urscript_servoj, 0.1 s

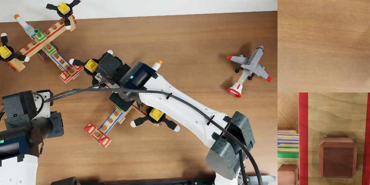R joints 48 112 101 -64 5 -2, 302 63 178, 23 14 -96, 76 -65 9, 31. L joints 11 56 55 -64 2 6, 218 283 209, 42 4 -91, 11 -99 0, 29. Camera 30 27 893, 36 -1 -93, -5 -100 -1
servoj([0.8315, 1.9463, 1.7617, -1.1176, 0.0880, -0.0413]) # right
rq_move(171) # right
servoj([0.1950, 0.9705, 0.9647, -1.1245, 0.0336, 0.0999]) # left
rq_move(179) # left

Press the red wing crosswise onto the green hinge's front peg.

servoj([0.8297, 1.9577, 1.7567, -1.1221, 0.0934, -0.0300]) # right
rq_move(255) # right
rq_move(176) # left
